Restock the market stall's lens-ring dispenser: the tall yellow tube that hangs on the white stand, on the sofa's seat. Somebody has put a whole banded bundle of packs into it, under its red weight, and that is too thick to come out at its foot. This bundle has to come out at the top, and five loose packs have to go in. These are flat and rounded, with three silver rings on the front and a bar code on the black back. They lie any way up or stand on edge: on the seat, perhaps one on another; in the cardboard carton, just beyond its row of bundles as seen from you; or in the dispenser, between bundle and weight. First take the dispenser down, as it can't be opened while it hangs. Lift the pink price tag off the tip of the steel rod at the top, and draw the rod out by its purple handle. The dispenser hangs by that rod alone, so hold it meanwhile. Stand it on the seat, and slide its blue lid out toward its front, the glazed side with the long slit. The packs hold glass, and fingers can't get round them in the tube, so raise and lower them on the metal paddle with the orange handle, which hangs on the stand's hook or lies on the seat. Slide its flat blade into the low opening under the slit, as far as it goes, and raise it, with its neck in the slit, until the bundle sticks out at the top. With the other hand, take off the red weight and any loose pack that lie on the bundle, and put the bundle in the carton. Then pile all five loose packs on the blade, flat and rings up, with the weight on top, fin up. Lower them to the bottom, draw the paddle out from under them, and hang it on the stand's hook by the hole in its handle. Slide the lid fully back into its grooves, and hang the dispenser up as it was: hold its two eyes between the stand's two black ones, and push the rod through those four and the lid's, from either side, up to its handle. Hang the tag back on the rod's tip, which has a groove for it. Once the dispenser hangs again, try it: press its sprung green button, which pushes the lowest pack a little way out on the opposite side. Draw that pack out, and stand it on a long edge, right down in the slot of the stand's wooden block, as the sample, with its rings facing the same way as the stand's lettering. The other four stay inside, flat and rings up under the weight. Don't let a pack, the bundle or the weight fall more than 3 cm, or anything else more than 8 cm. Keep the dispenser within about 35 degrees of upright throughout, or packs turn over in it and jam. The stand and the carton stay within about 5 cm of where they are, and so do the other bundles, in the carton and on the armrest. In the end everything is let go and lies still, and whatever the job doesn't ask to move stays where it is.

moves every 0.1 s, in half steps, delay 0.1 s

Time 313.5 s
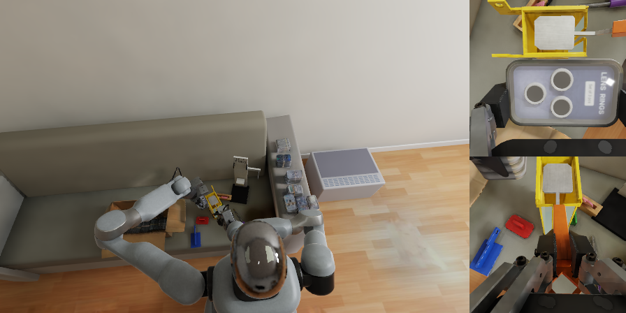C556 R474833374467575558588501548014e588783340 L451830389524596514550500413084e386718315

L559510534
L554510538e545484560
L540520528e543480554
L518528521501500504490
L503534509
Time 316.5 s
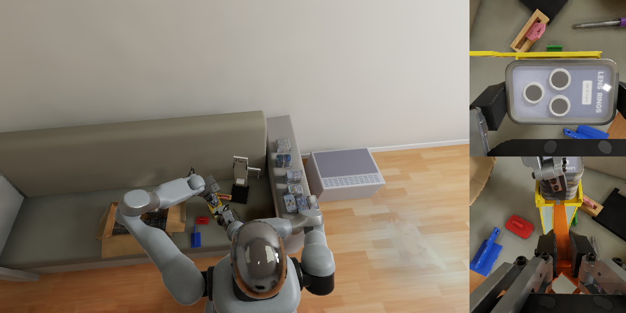C556 R473835374467574558588501548014e588783339 L464840397524596514550500413092e400713332

R502524499 L494498502
R501528497
R502518499
R502508499 Le514480508
Le514482508
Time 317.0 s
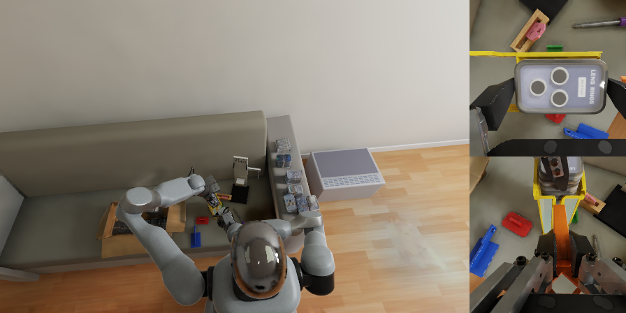C556 R473839374467574559587500548014e588784338 L464840396524596514550500413092e402710334

hold
hold
hold
hold
hold
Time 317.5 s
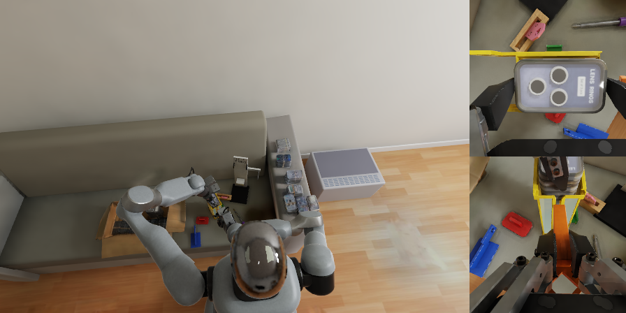C556 R473839374467574559587500548014e588784338 L464840397523596514550501413092e403708334

hold
hold
R500508500
R499516498
R501520497
R501520497 Le518480508
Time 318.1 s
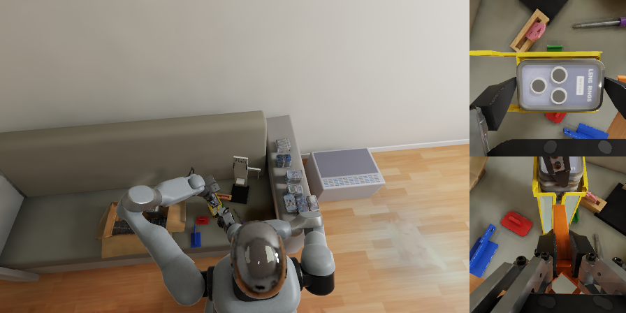C556 R473841374467574559587500548014e588784338 L464840397523596514550501413092e403707334

R502518499 L499476498e515462501
R502520499497500499490 L494450500
R500512500 L458450490503488490500
R500504500 L417464477507476485500
L415500461517460489466
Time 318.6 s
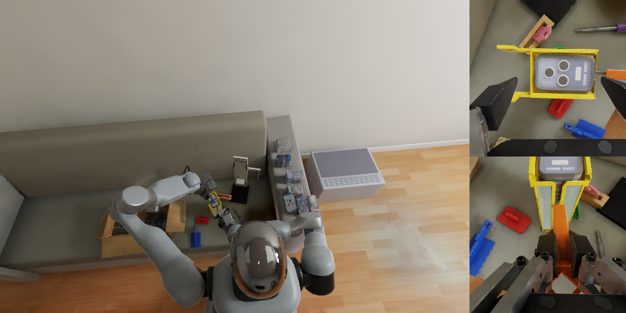C556 R474845374468575558588500548014e588785337 L454831396526595520557501418092e398703326

L448518457528452496466
Re499508492 L477538436524450496476e445546431
Re499508492 L485548435521448494493e462556454
L493574434509450490500
L502594435499452485500
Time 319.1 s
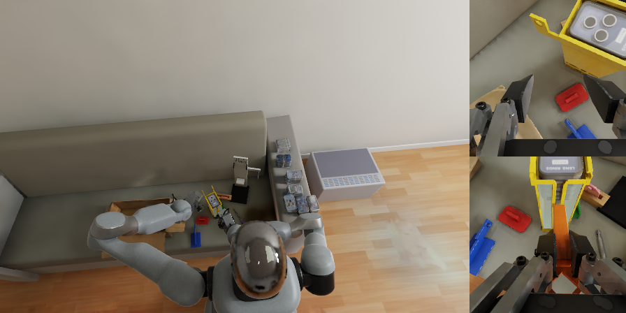C556 R474845373468575558588500548014e588786336 L442840387511586550589514457059e384715310

L499600445497454486500
L500602447495458487500
L497604450495458485500e509586512
L496604453495456485500e510590505
L493564469495474493500
